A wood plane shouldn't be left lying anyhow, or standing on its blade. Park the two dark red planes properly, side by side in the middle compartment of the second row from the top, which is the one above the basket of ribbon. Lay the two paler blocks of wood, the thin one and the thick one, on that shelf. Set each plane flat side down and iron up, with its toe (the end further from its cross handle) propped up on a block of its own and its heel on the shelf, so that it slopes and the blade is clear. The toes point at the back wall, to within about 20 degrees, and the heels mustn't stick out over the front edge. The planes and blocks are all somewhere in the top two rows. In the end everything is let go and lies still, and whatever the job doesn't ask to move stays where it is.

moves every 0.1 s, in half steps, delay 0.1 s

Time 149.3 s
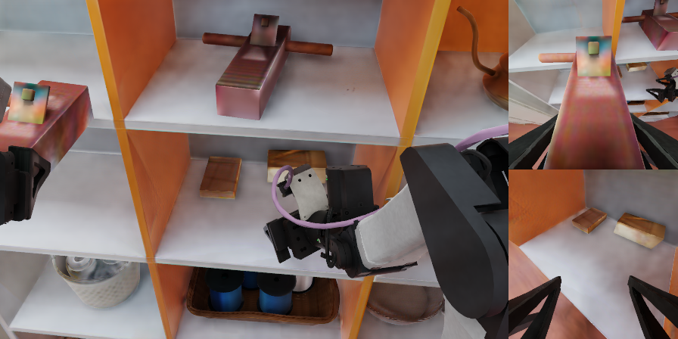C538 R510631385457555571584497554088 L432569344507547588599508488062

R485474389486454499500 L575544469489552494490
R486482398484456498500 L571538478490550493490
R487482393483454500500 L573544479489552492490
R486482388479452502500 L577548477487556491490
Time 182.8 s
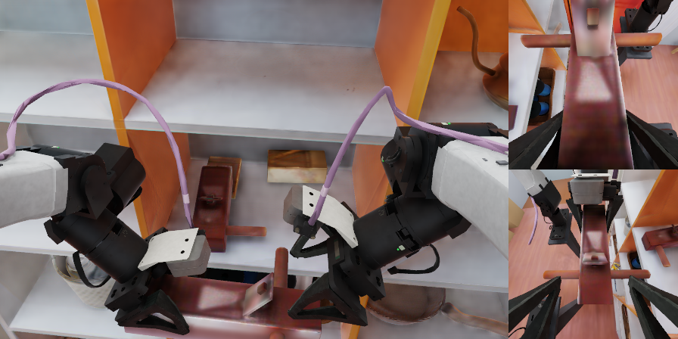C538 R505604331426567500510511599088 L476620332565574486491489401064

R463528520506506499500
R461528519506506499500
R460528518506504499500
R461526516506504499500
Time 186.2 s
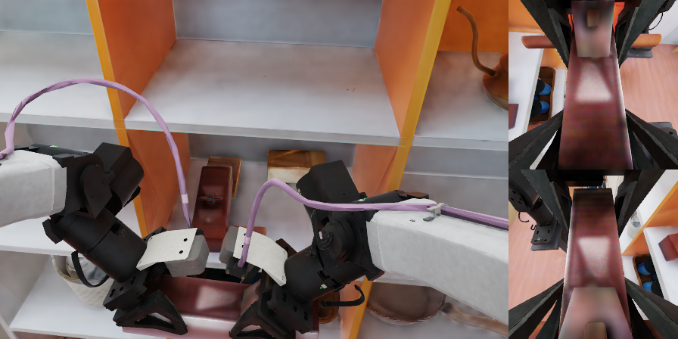C538 R489621332429570501512511599064 L476618333567573487490491401077

R493480502504498508490 L484528491495498514500
R486468505508494516490 L476546485490496520500
R484466505508494516490 L475546487490496520500
R484468505508494516490 L445540484489500532500
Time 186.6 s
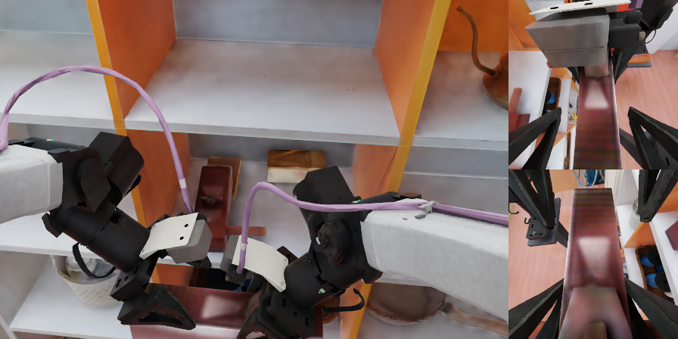C538 R491624331432574500514514598064 L479615334572569488489494401089

R485468507509494514490 L418528487491502543500
R488472506508496513490 L422518487493504540500
R491480506507496508490 L429488492497506528500
R492488507505496506490 L437468488495508516500
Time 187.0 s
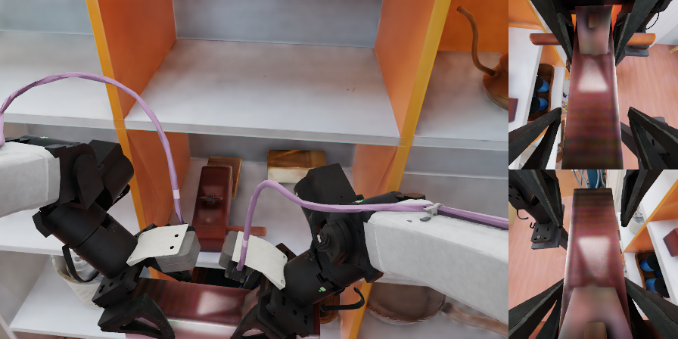C538 R489621331429570500512513598064 L471618332563576485491487401089

R495494506 L440442493495506506500
R498498506 L448428494496508499500
L462442487496510499500
R507498520504514498490 L476440495498506496500
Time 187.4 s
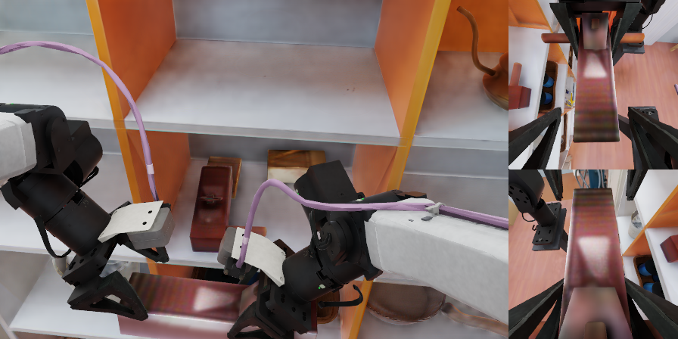C538 R488620332427568500510511599064 L464609335562577486492488401089

R514494538508528499490 L486434505502502491500
R516494539508528499490 L490440510503500490500
R525496551511540496490 L493462502500500493500
R533506557509550494490 L496486489495502496500
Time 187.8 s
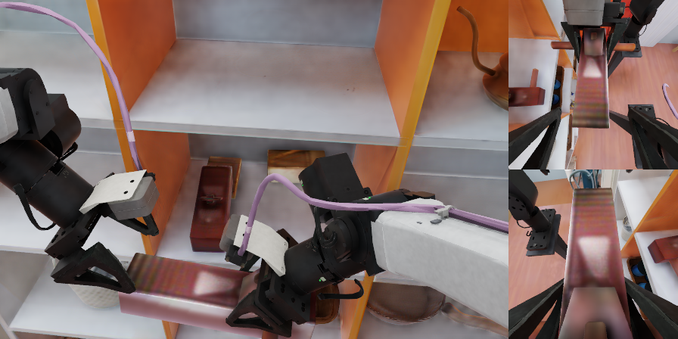C538 R488616336425565508516506599064 L462600337565575489491492401089

R543510564508560493490 L494494488493502500500
R547508572509566494490 L494496491
R549502578512570497490 L495496494
R550498581516572499490 L494496495
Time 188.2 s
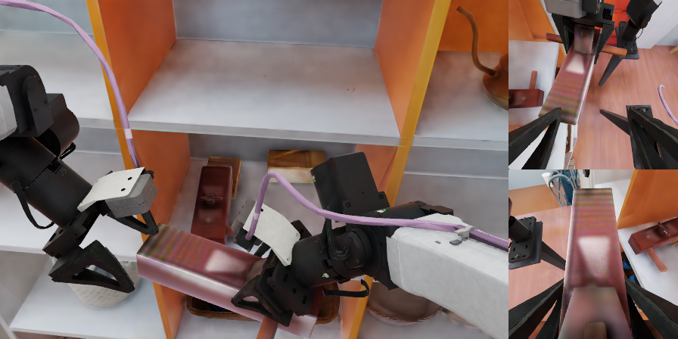C538 R492615342428565525536504593064 L462600337566574487491491401089

R552494581516572499490 L495496496
R556490583517574500490 L495498496
R557490584519574501490 L497498498
R560490584519576501490
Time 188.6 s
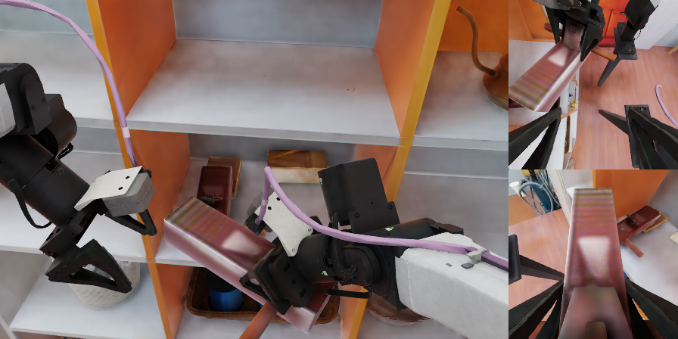C538 R497615349437564544559503581064 L462599336566574486490490401089

R561492582519576501490
R564490582519578501490
R562486581523576502490
R564484579523576502490
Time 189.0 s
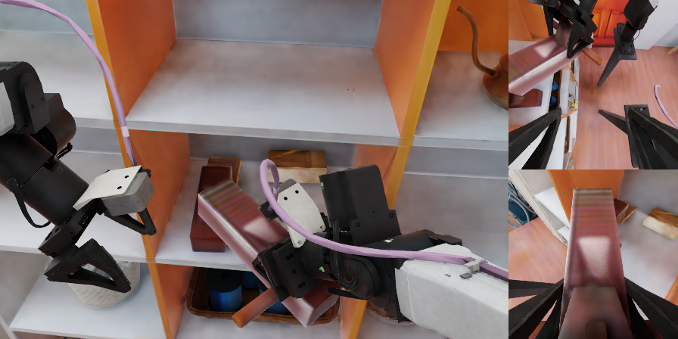C538 R503617356451564559578503562064 L462599336566573486490490401089

R565482577525576503490
R566480576525578503490
R565480573526578505490
R565480573528576503490
